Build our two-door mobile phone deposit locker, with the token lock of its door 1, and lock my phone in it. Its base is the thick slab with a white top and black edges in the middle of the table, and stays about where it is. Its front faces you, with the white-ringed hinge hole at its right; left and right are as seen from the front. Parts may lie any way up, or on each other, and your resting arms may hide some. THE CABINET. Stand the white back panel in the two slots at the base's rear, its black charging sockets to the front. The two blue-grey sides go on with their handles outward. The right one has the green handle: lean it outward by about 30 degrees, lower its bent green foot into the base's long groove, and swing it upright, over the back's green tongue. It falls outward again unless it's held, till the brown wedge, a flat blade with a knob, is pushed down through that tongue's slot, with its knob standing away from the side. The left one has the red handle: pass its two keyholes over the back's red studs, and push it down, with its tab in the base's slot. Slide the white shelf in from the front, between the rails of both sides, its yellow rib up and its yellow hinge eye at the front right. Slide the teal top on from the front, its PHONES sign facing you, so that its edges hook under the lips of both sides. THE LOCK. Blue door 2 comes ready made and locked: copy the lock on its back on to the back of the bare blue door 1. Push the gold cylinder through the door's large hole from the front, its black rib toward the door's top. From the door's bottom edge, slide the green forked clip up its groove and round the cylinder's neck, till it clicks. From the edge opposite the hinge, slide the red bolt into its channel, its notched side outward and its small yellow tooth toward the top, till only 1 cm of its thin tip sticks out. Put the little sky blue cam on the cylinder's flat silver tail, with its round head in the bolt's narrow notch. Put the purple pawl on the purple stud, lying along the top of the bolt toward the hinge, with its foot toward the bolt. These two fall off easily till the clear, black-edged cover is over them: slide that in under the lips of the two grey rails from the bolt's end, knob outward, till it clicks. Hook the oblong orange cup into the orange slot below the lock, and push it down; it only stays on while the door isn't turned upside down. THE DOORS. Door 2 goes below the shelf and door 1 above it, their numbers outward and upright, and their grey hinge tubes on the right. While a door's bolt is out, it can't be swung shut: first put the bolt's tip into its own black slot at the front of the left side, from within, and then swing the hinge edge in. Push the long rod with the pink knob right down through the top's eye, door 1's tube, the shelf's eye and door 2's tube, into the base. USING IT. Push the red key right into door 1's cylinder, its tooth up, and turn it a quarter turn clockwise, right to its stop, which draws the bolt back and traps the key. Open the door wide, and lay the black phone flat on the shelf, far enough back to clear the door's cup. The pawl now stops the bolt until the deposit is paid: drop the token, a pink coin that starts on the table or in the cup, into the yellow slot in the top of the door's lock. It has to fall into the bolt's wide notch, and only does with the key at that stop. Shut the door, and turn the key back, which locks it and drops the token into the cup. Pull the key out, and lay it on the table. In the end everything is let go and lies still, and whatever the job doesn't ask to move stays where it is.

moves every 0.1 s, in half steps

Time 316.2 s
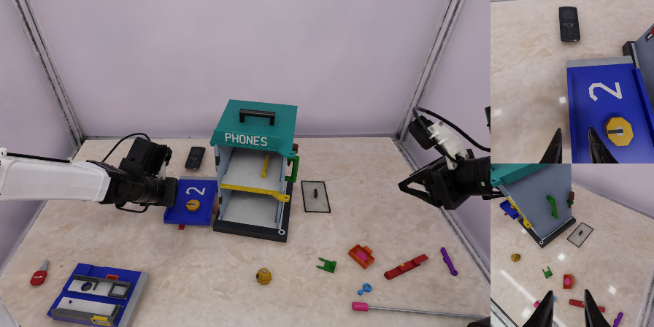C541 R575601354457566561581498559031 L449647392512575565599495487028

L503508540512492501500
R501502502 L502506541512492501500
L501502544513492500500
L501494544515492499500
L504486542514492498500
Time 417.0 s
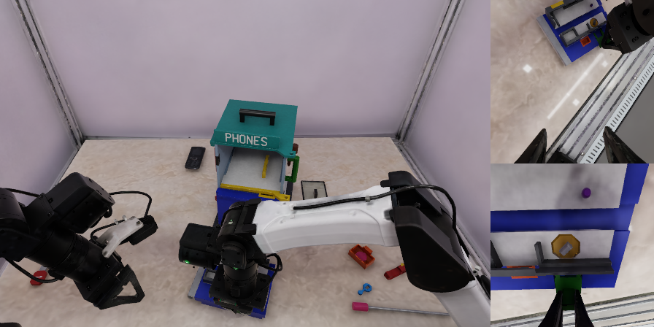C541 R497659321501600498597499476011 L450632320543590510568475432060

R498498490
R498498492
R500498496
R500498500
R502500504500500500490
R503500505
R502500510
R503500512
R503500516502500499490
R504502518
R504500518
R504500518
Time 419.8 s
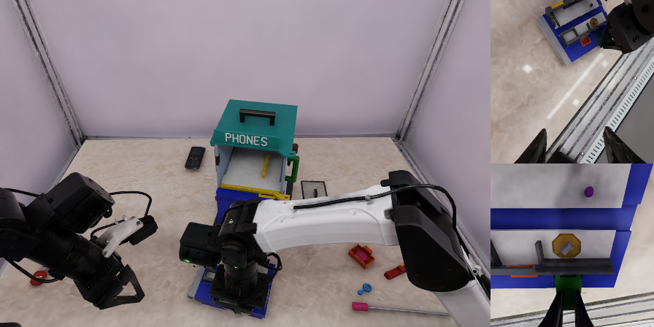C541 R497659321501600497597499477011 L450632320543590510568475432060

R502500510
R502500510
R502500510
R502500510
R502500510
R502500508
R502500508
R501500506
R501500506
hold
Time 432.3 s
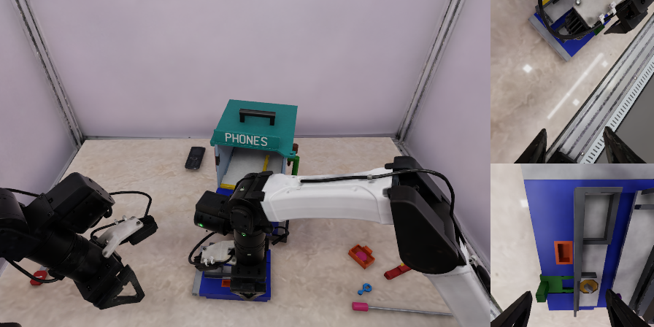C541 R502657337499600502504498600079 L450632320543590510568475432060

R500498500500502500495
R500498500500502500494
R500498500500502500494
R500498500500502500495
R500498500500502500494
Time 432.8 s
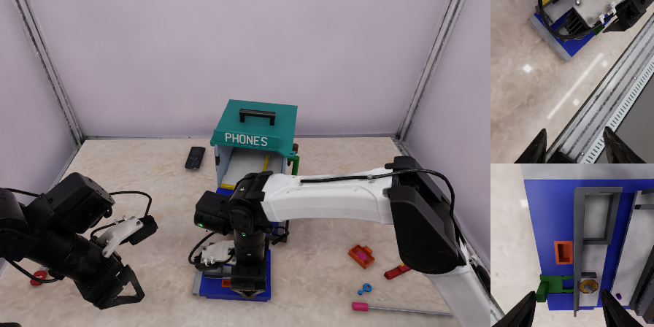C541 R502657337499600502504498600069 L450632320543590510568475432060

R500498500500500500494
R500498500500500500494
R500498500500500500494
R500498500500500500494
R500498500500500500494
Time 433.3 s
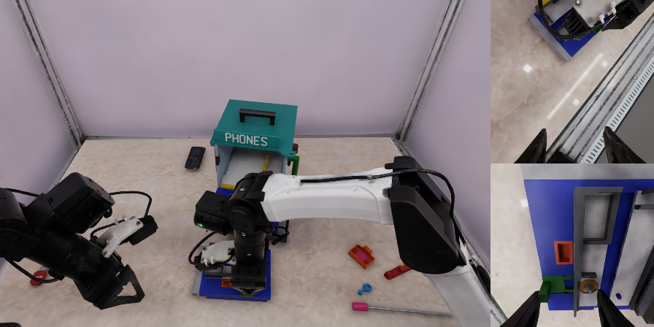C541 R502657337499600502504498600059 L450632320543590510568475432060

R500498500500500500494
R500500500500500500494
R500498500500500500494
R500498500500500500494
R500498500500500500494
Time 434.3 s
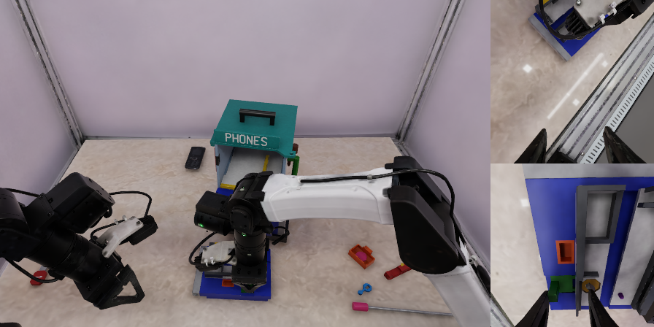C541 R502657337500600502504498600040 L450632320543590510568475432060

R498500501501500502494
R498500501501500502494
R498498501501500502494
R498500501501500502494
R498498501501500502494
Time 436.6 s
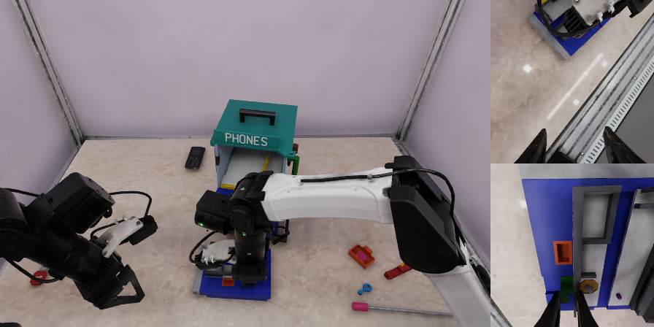C541 R502657338500600502506498600016 L450632320543590510568475432060

R496498469500514500500
R495498460500516500500
R494498468501512502500
R495498471501512502500
R497498475501510502500
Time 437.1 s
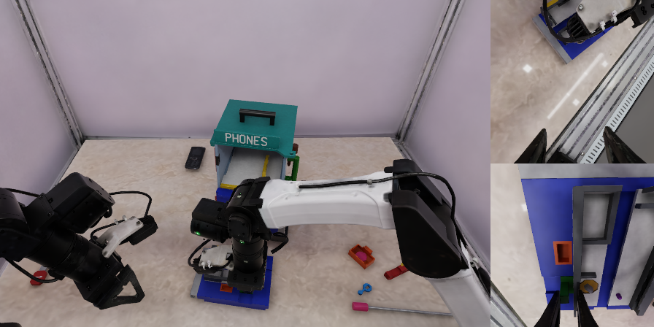C541 R501657333501600502514498599016 L450632320543590510568475432060

R496498473501510502500
R497498475501508502500
R497498475501508502500
R496498473501508502500
R497498475501508502500
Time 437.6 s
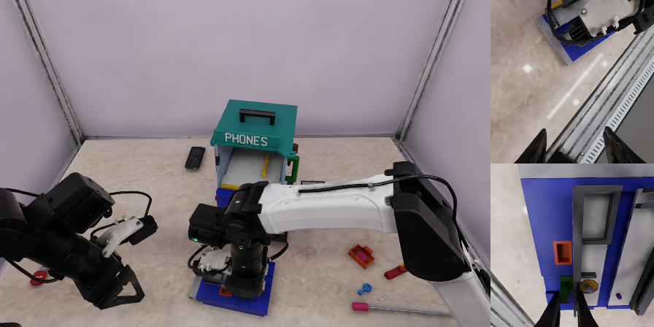C541 R501657330501600502521498598016 L450632320543590510568475432060

R497498479
R497498484
R499498489
R498498490
R498498492
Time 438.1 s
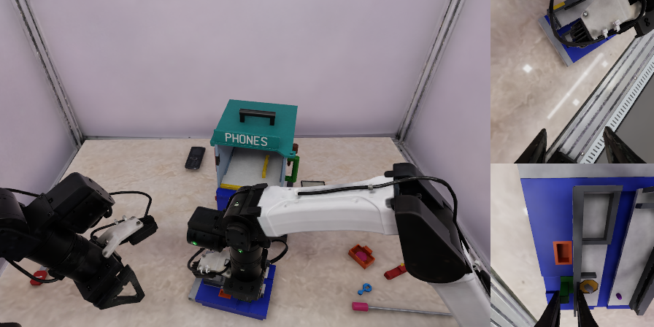C541 R500657329501600502523498597016 L450632320543590510568475432060

R498498492
R498498492
R497498495
R497498499
R496498502
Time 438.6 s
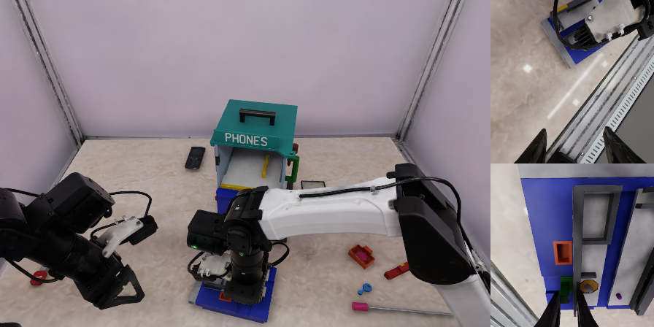C541 R501657328501600502522498597016 L450632320543590510568475432060

R495498504
R497498504
R497498504
R497498504
R497498504
R497498504
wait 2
R499498503503500501514
R499498503503500501510
R499498503503500501507
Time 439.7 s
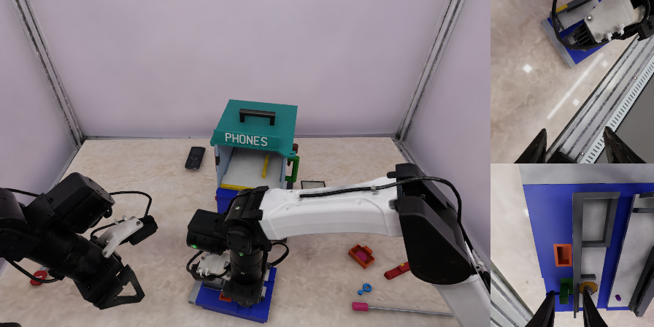C541 R500657328500600502522498597028 L450632320543590510568475432060

hold
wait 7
R503492501
R504484503
R504472503
R504462503
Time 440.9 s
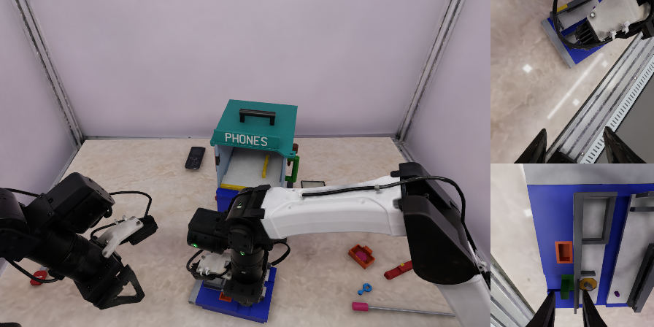C541 R501656328500600502522498597027 L450632320543590510568475432060

R506444504
R503424507
R529432515500496500500
R560448520500490500500
R572472521498488496500
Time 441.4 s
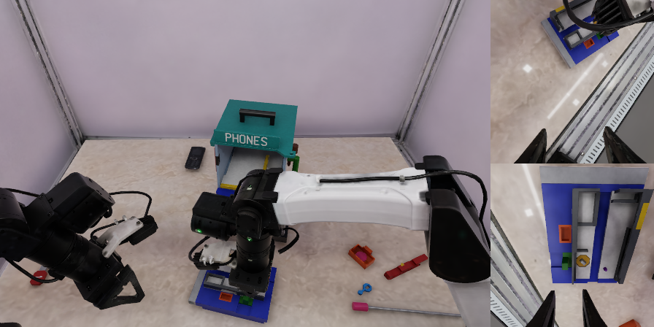C541 R505646328499600502520498598027 L450632320543590510568475432060

R587496525497486495500
R581510531498484496500
R589518529498480496500
R558512524500484500500
R552506526501482502500
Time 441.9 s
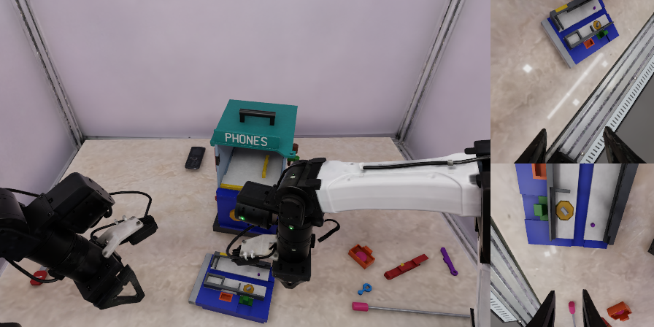C541 R522645332502600501513499599027 L450632320543590510568475432060

R555508527501482502500
R576516531500480500500
R561512527499486498500
R557508528499484503508
R559510527499482503508
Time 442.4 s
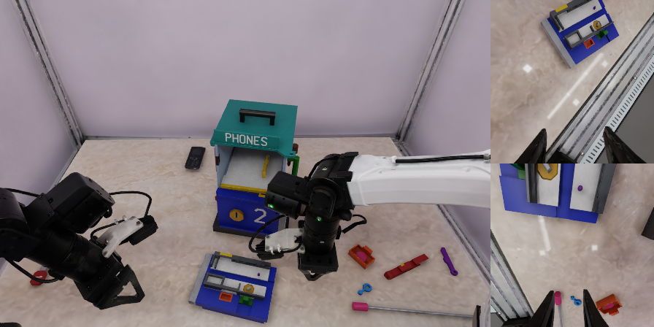C541 R534646336500600502506498600031 L450632320543590510568475432060

R580516524497478499506
R561512522497484499500
R558510524498482501500
R561512522498480501500
R581516522497478499500
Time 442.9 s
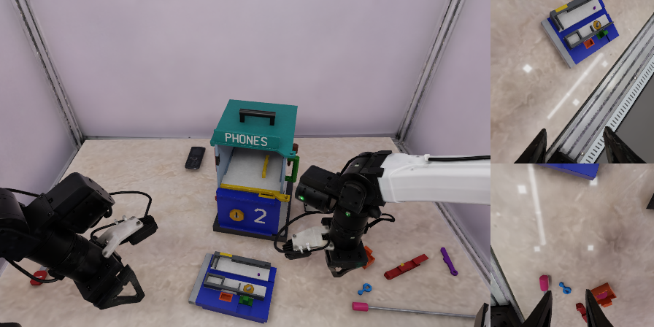C541 R548647340500600502498498600034 L450632320543590510568475432060

R565512520497482499500
R560510520497480499500
R562512519497476499500
R583516521496476497500
R566512518497480499500
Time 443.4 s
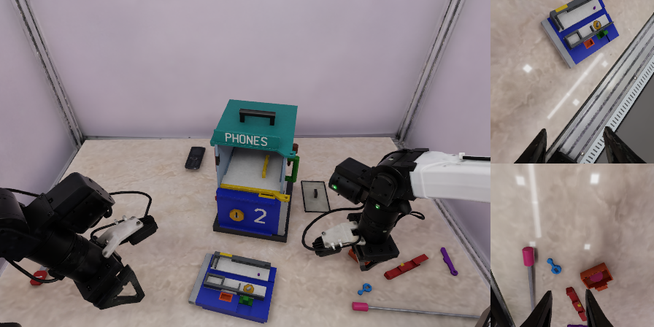C541 R563648344500600503490498599034 L450632320543590510568475432060

R563510517497478499500
R564512519496474500500
R582514519495472498500
R565512516495478498500
R562508515496476500500
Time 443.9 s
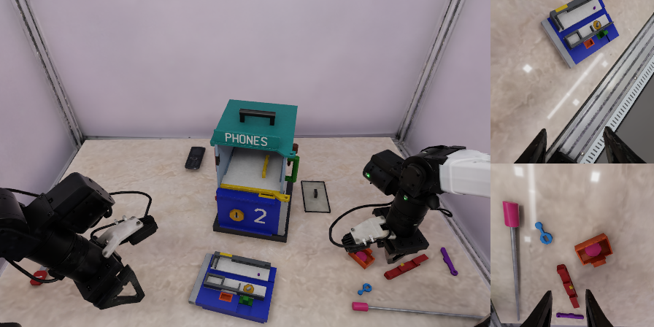C541 R576648348500600504481497598034 L450632320543590510568475432060

R565508516496472500500
R582510519496472500500
R564510514496478500500
R561510511494474501500
R564510514494472501500
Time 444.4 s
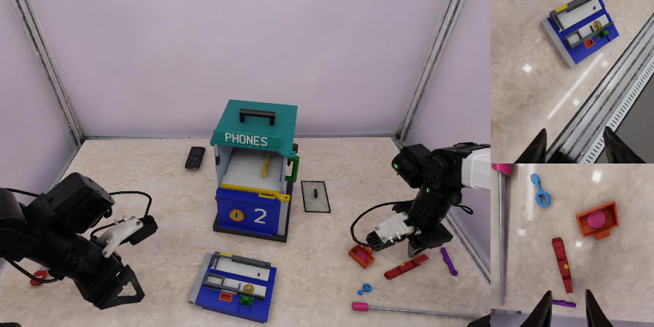C541 R589647351500600504472496596034 L450632320543590510568475432060

R576510515494474501500
R561510513494478501500
R544516510494476501500
R536520510494478501500
R536524512495482503500
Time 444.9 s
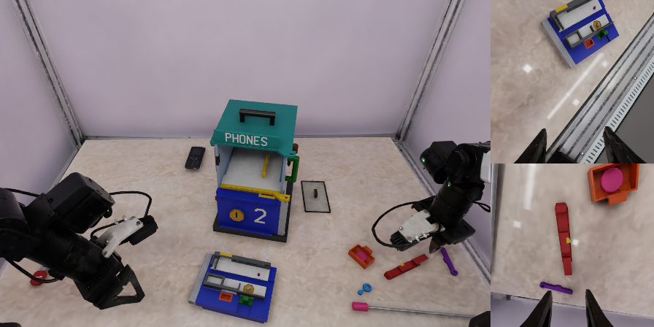C541 R601648354501600506463495593034 L450632320543590510568475432060

R536528510492488502500
R521528503490490502500
R508532498490492502500
R501534497490494502500
R500538496488496503500
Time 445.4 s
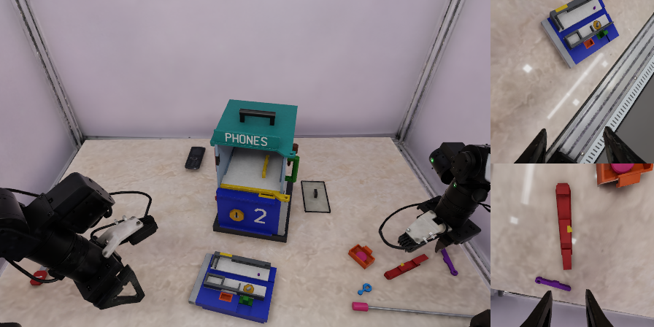C541 R604650355501600506459495591034 L450632320543590510568475432060

R501540497488498503500
R500540496490498502500
R502540495491498504500
R502532495491498504500
R501526497491500504500
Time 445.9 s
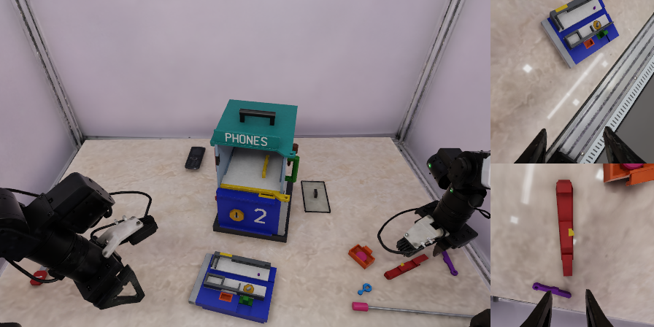C541 R604653355501600506458495591034 L450632320543590510568475432060

R500522496491500504500
R499520494490500502500
R498520492488500503500
R498520492488500503500
R499518494491500504500
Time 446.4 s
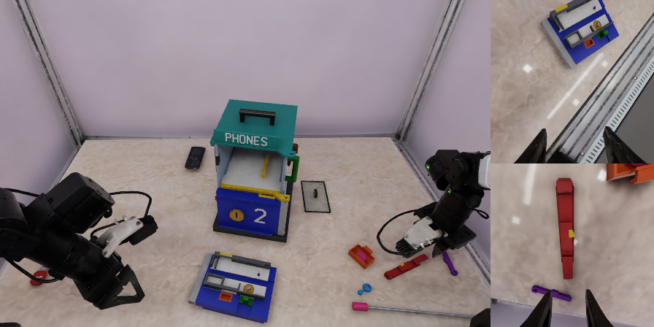C541 R605655355501600503458497591034 L450632320543590510568475432060

R498508496495500503500
hold
hold
hold
hold
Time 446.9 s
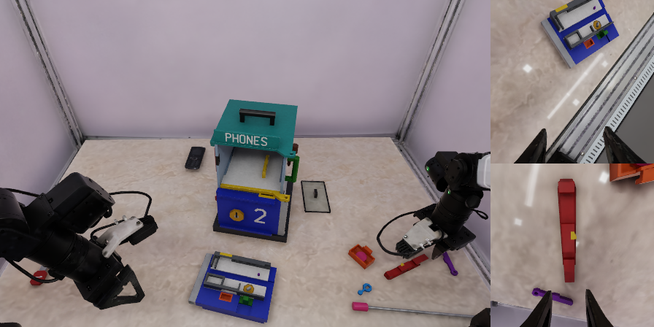C541 R605656355500600502458498591034 L450632320543590510568475432060

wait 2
R498512501
R498522501
R498524501
R500526500
R499524503
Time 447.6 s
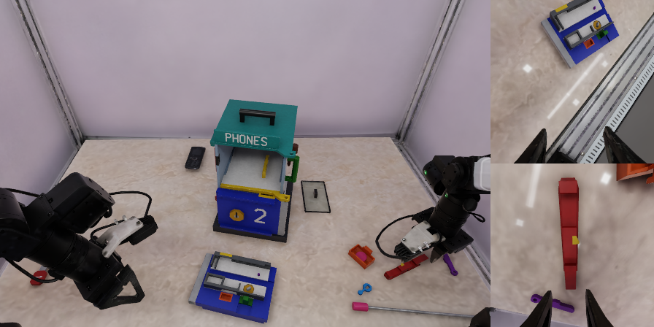C541 R605659355500600501458499591034 L450632320543590510568475432060

R500524504
R499524503
R500524504
R499524503
R500520504
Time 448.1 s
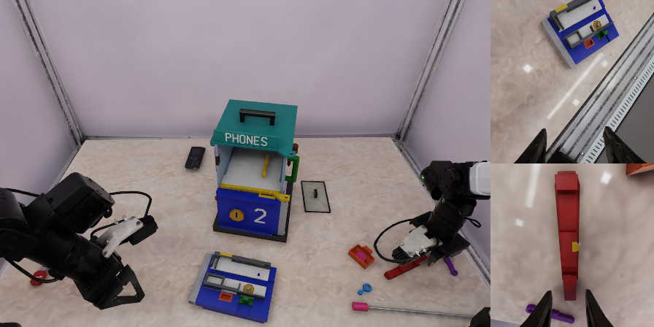C541 R605662355500600501458499591034 L450632320543590510568475432060

R499514503
R500506504
R499504503
R500504500
R500504500
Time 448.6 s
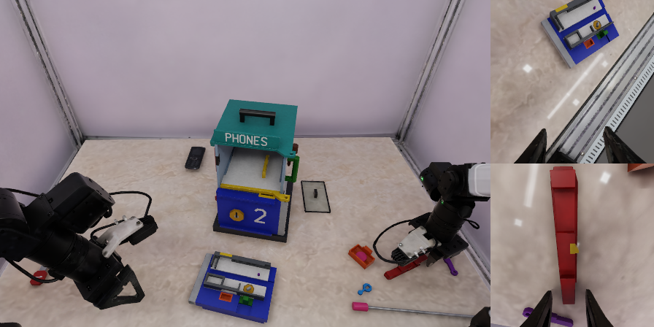C541 R605663355500600501458499591034 L450632320543590510568475432060

R499504498
hold
hold
hold
hold
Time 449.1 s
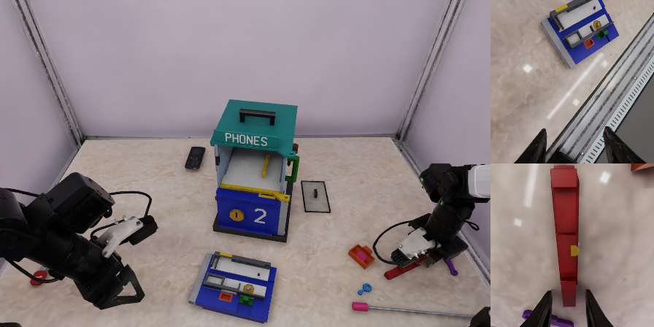C541 R605664355500600502458498591034 L450632320543590510568475432060

hold
R500498500501500502465
R500498500501500502465
R500498500501500502480
R500498500500500500488
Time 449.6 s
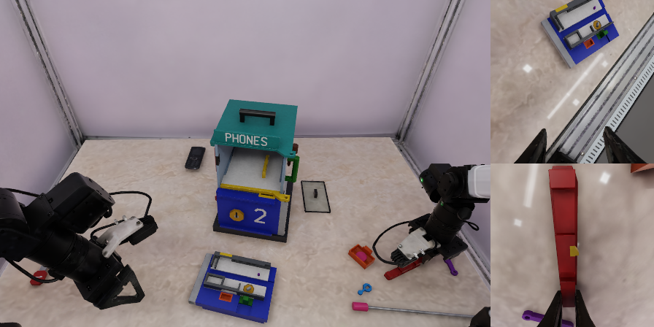C541 R604664355500600502458498591013 L450632320543590510568475432060

R500498500500500500488
R500498500500500500487
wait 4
R500472500 L514506507507508501500
R500446500 L528512513513514500500
R479428492500506500490 L547520520522520501500
R458416491503512501490 L561526527529524500500
R449428486500516500490 L557528526530524499500
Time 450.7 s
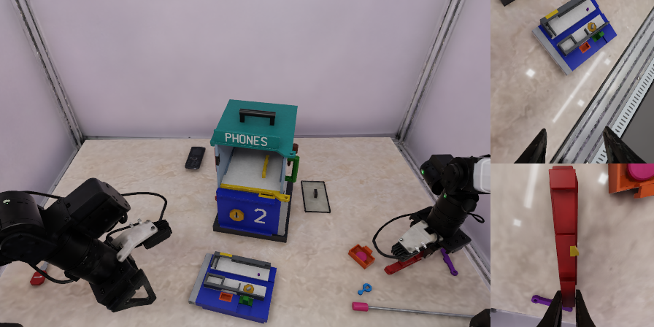C541 R601656354499600503458497591013 L456635322543589512562480424060

R439444473496522500490 L557524528532522498500
R433456470493530499490 L557522528534522497500
R423460468495534498490 L563520526536522496500
R441466479497532499490 L548516522530516497500
R442468481502536499490 L547516520529516495500
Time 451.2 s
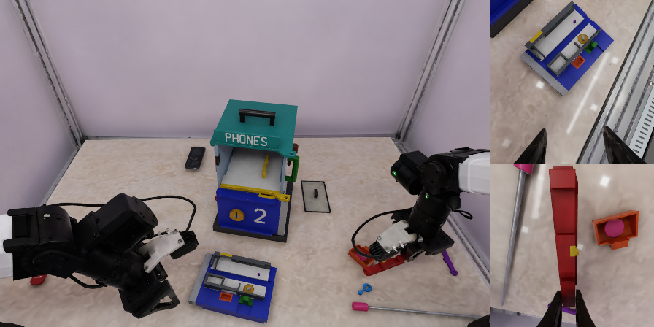C541 R587650347500600499467501594013 L465639324545587518552491415060

R439470482502538499490 L550514516531518495500
R422468479501540497490 L559520512533520495500
R437472488504532498490 L546518509527516496500
R437476488504536498490 L546514509526514494500
R435482484503538496490 L544510510528514494500
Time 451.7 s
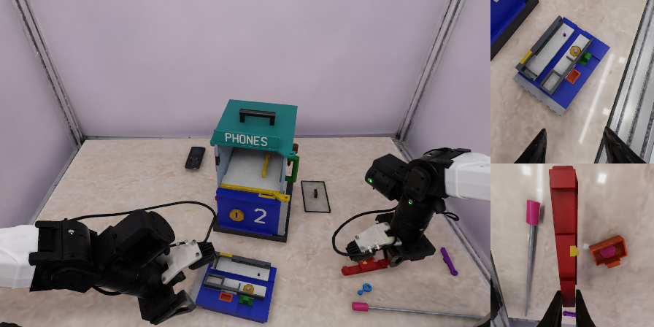C541 R575647342501600499481501598013 L473643324549584524542501409060

R420482480503540496490 L551514505530518493500
R433484489503534496490 L541512503526514494500
R436492490503536496490 L533508504522510494500
R432494488502538495490 L529502506522508494500
R415496484505538496490 L529502504520508495500
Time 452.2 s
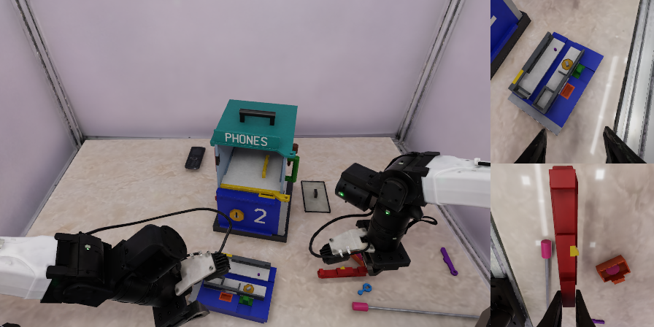C541 R564646337502600498494502600013 L479645323552581528535509407060

R429494489505532496490 L521506503516506497500
R430500493507534497490 L513504505512504497500
R428502492508536498490 L507500506510502498500
R418506490508536498490 L504500505508502498500
R429504494509528500490 L503502505506500499500
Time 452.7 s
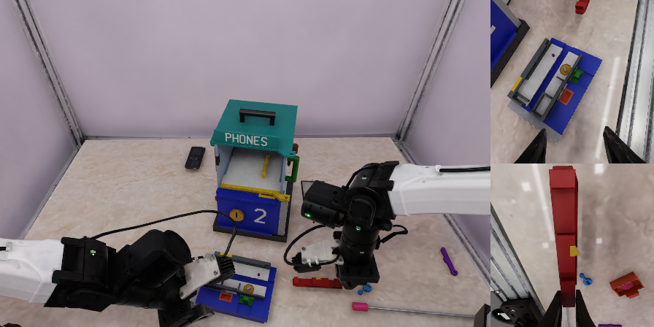C541 R549648330506600498509502600013 L481645323554579530533513407060

R438510505510528502490 L502502504506500499500
R448516511510524502490
R448520511510520502490
R450518510511516504490
R458516515511512504490
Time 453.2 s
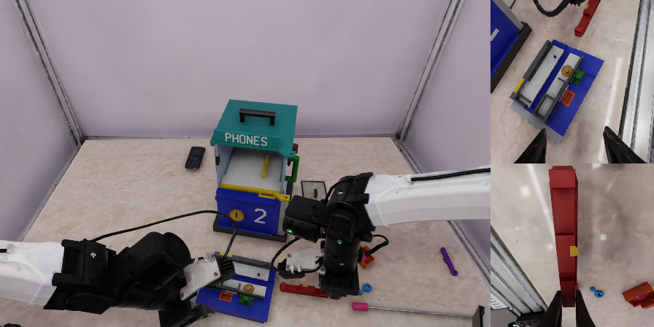C541 R544652327508600497519501598013 L482646324554578532533515407060

R466512518510510507490
R474514519509508505490
R477516517509506505490
R481520516508504503490
R486526513507502501490
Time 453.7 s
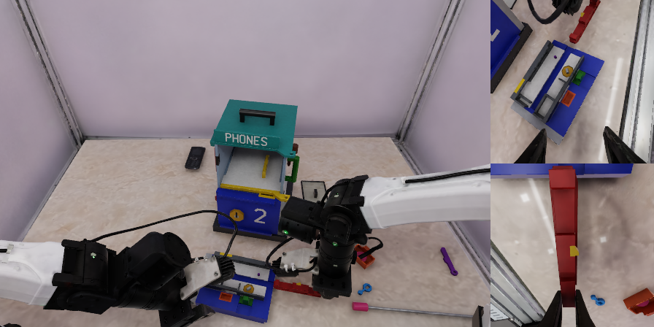C541 R541654328505600499522500598013 L482646324554578532533516407060

R492524511
R495520509
R495514509
R495512509
R496512506
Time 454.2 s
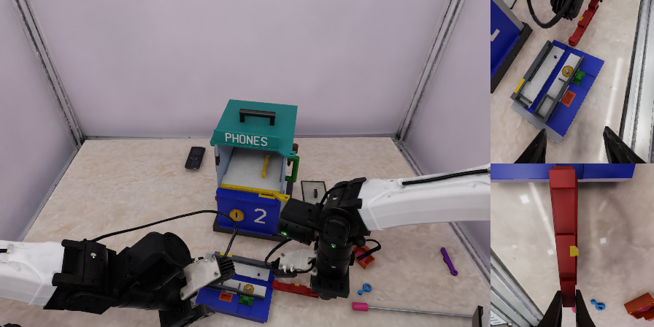C541 R540655329504600499522500598013 L482646324554578532533516407060

R497512508
R498510505
R500506504
R500502504
hold
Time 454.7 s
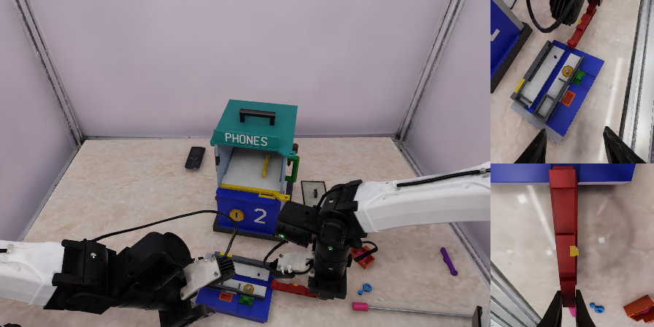C541 R540656329505600501522498597013 L482646324554578532533516407060

hold
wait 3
R500504500
R497506499498502501490
R496508500
R494506501
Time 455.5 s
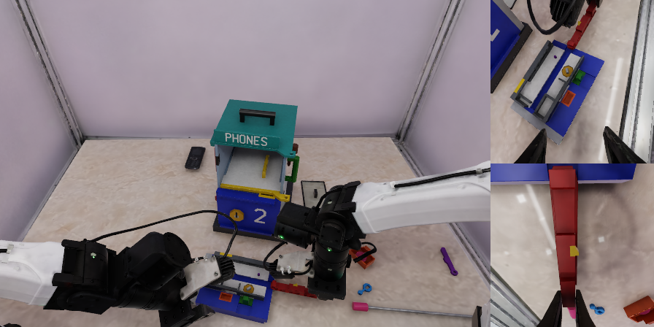C541 R540657330506600501523497597013 L482646324554578532533516407060

R494506501
R494506501
R496504500
R496504500
R496504500
R496504500
R496504500
R497502499
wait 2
R498502501500500500509
hold
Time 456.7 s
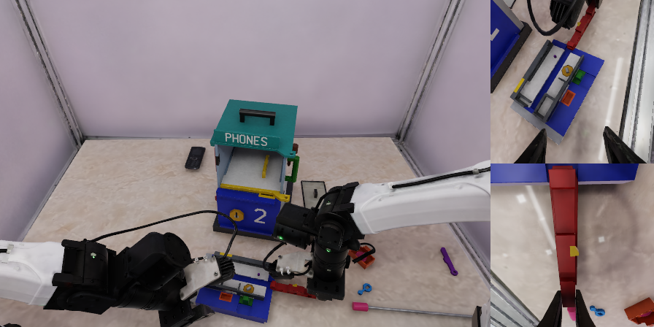C541 R539658330506600501523497597013 L482646324554578532533516407060

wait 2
R500496500
R502494499
R498496501
R494496501
R490496502501500502500
R486496502
R484496503
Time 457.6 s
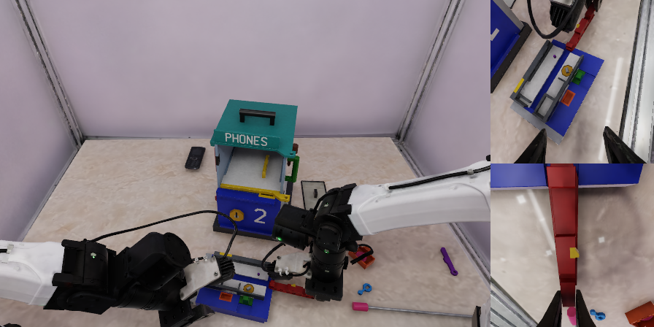C541 R539659330505600502523497597013 L482646324554578532533516407060

R483496506502500504500
R480496505
R478494506503498505500
R476492505503498505500
R474492506501498506500
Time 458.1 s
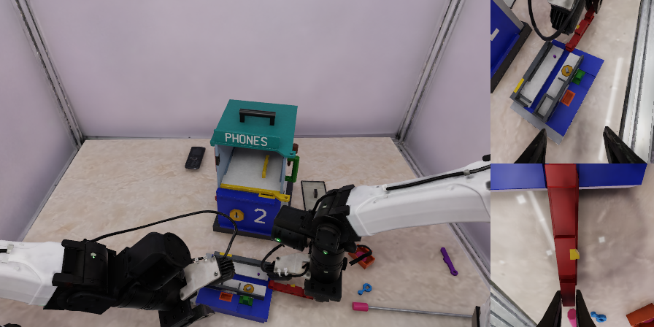C541 R538660330505600501523497597013 L482646324554578532533516407060

R472492506501498506500
R470492507502498508500
R470490507502498508500
R472488506502498508500
R474488506502498508500
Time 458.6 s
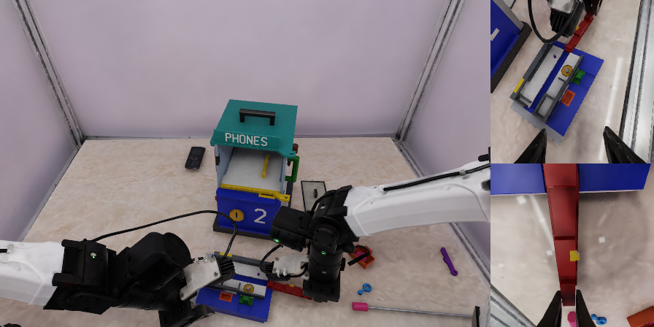C541 R538660330505600501523497597014 L481646324554578532533516407060

R475488507503498507500
R474488506503498507500
R478488506503498505500
R485490505
R491492504
